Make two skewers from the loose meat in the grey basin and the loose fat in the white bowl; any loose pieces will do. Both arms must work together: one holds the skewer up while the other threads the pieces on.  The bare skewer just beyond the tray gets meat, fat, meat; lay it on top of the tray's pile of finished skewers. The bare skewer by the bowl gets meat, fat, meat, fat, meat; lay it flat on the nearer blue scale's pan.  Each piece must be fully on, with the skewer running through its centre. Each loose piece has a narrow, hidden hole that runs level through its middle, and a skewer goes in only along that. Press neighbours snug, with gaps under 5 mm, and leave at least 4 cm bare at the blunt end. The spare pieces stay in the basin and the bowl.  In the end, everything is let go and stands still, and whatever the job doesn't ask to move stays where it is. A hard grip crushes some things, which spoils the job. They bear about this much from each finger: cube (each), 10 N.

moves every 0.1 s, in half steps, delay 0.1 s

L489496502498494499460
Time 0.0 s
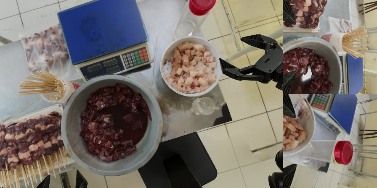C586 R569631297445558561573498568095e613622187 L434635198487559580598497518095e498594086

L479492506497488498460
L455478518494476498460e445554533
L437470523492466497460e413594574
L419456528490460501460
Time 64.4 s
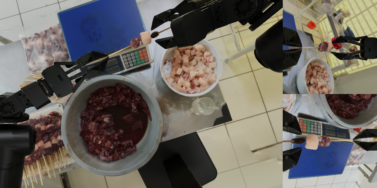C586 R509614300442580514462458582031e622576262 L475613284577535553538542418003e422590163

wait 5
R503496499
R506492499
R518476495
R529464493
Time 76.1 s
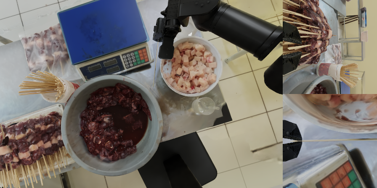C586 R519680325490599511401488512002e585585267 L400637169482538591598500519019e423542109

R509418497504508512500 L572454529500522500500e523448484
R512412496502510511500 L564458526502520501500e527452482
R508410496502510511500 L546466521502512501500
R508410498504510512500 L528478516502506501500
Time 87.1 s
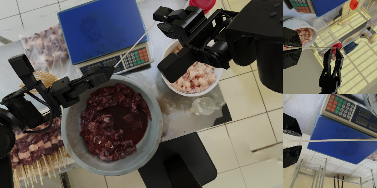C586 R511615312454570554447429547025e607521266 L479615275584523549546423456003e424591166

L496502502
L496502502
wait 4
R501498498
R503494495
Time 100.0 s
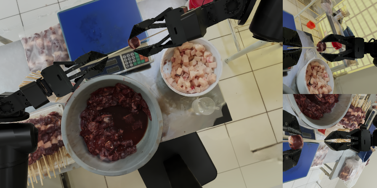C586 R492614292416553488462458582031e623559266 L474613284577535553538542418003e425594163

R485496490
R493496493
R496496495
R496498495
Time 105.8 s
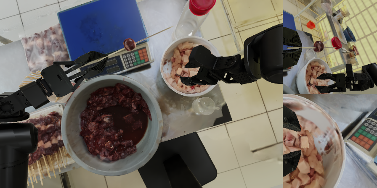C586 R543669283461590517541500591044e635563257 L474613284577535553538542418003e425594163

R485534504500500500495
R491526503500500500495
R495516504500500500494
R497510501500498500494
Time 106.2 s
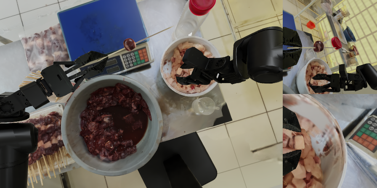C586 R541675284461590517541501591041e631566260 L474613284577535553538542418003e425594163

R497504501500498500494
R499502502500500500494
R499500502500500500494
R500500500500500500494
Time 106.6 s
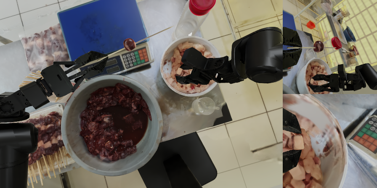C586 R541676284461590517540501591034e630567260 L474613284577535553538542418003e425594163

R500498500500500500495
hold
hold
R500496500
R500490500
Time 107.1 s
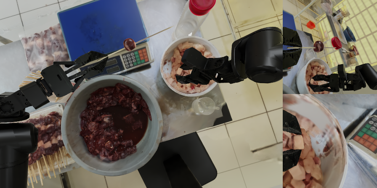C586 R541676284461591516540501591031e630566260 L474613284577535553538542418003e425594163

R499474502502498501500
R497460505
R496436507506494506500
R497418508509490508500
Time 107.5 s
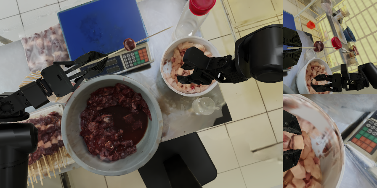C586 R541671283460590516539501592031e632564259 L474613284577535553538542418003e425594163

R498406513511486509500
R495400518513482509500
R495404533517476507500
R492412541521470504500
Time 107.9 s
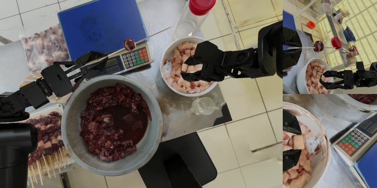C586 R540653284453587516526497596031e639558254 L474613284577535553538542418003e425594163

R491420554526466500500
R489426557527462499500
R487426559526460498500
R489428557527460496500
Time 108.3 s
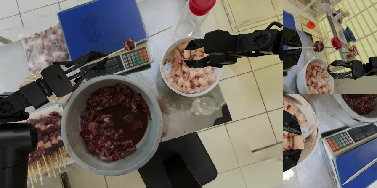C586 R539638294449585516499480598031e642554252 L474613284577535553538542418003e425594163

R489428560528462497500
R490432558526462498500
R489440553520470499500
R489446546516476498500
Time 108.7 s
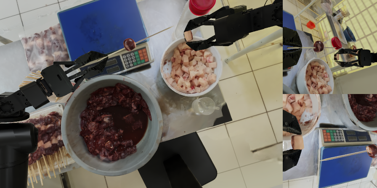C586 R536624304446583516470464588031e642552252 L474613284577535553538542418003e425594163

R481454533511486498500
R478460526507494500500
R480472513
R488482511
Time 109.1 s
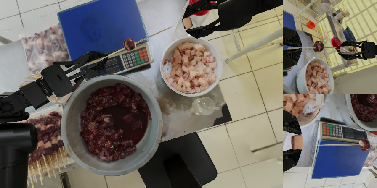C586 R533617310446582515461459583031e639550254 L474613284577535553538542418003e425594163

R492490504
R495494504
R498496503
R499496502
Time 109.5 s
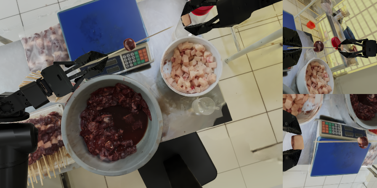C586 R532615311446582516461459582031e638550255 L474613284577535553538542418003e425594163

R497496501
R497496501
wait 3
R498502499
R498504499
R494506498499500502500
R489510495498500503500
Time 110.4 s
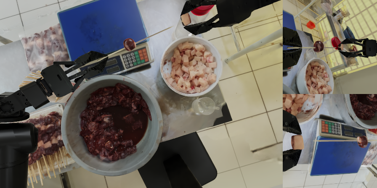C586 R531615311445582516461458582031e638550255 L474613284577535553538542418003e425594163

R486510493
R486508493499498502500
R483506489
R482504491
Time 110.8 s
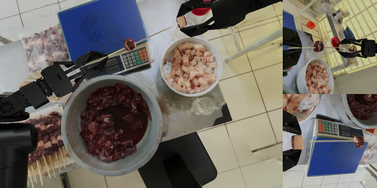C586 R528616310444581515462458582031e637550257 L474613284577535553538542418003e425594163

R477502487
R473500487
R468500483
R461498479
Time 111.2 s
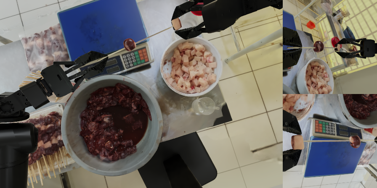C586 R524616308444581515462458583031e634550259 L474613284577535553538542418003e425594163

R454498475
R449498471
R444500468
R440500467
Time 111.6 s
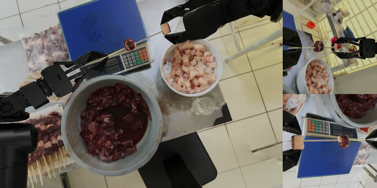C586 R515616304444581516463458583031e628550263 L474613284577535553538542418002e425594163

R438498466
R441500466
R443500467
R444500468
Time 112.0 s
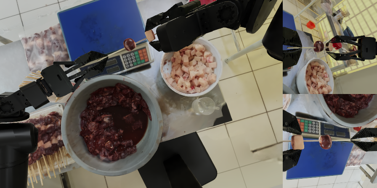C586 R504615299444581516462458583031e619549268 L474613284577535553538542418002e425594163

R451500472
R461502476
R475502483
R486502488
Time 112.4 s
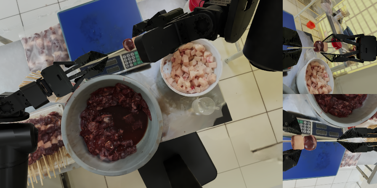C586 R495615295444581516462458582031e611549271 L474613284577535553538542418003e425594163

R493502493
R496502495
R499502494
R499502494
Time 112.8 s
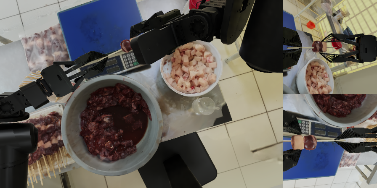C586 R494615294444581515462458582031e610549272 L474613284577535553538542418002e425594163

R499502494
R499502494
R499502494
R499502497
R499502497
R499502497
hold
R499502497500500500514
R499502497500500500514
R500500500500500500511
R501498506500502500505
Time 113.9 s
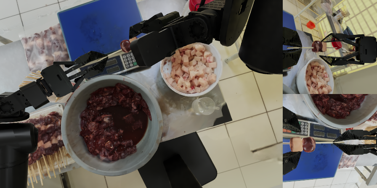C586 R494615293443581514461458582042e610550272 L474613284577535553538542418003e425594163

R502498508
R502498508
R501498506
R501498503
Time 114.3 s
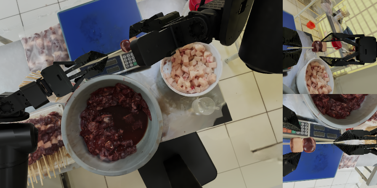C586 R494616293444581514461459583044e610550272 L474613284577535553538542418003e425594163

hold
hold
R504494501
R508490498
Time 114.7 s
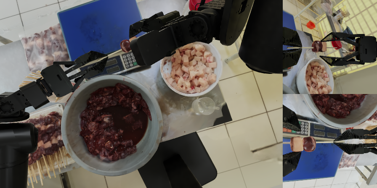C586 R494615293443581515462458583044e610549272 L474613284577535553538542418003e425594163

R517478492
R526468486
R528480466497498508500
R528498447496498514500
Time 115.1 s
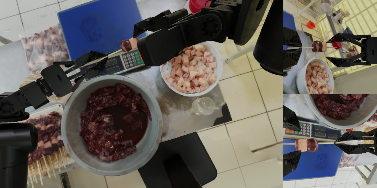C586 R498611291442580514462458583044e614549270 L474613284577535553538542418003e425594163

R515536426492502516500
R495558413490502519500
R466572403485502519500
R444576410483506518500
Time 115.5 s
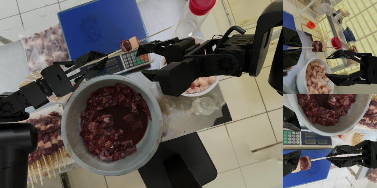C586 R497616277431572513470456585044e621555267 L474613284577535553538542418003e425594163

R420572411483506518500
R410572411482506517500
R408568408480510516500
R410566404480514513500
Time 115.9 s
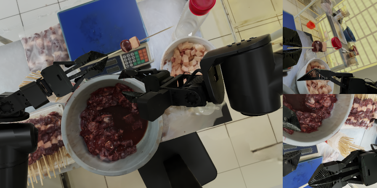C586 R480628263422562512483461590044e609568269 L474613284577535553538542418003e425594163

R411562395478518514500e402588488
R410556393476520515500
R424564390475522509500
R434564394475526509500
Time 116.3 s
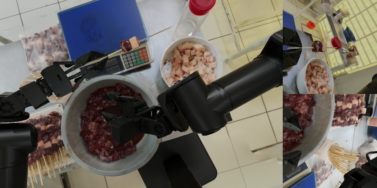C586 R462639246418554517502473596044e591586266 L474613284577535553538542418003e425594163

R456572396473528508500
R475582404472532506500
R496586416474532500500
R508582423475530498500
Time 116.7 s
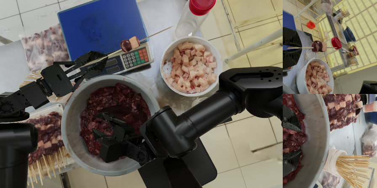C586 R454653230420553528527490596044e579605252 L474613284577535553538542418003e425594163

R508560445482522498500
R507544457487512498500
R503518478493506500500
R503508488
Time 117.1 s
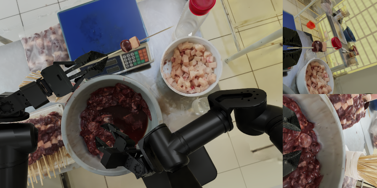C586 R455663221425557533540500592044e577614240 L474613284577535553538542418003e425594163

R502502494
R501502496
R501502496
R501502496
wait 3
R494506501
R487510506
R473516511
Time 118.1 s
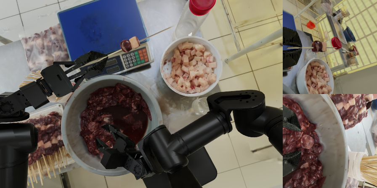C586 R454665220425558533541501591044e577615239 L474613284577535553538542418003e425594163

R465520517
R462520521
R462520521
R469516518502500501495
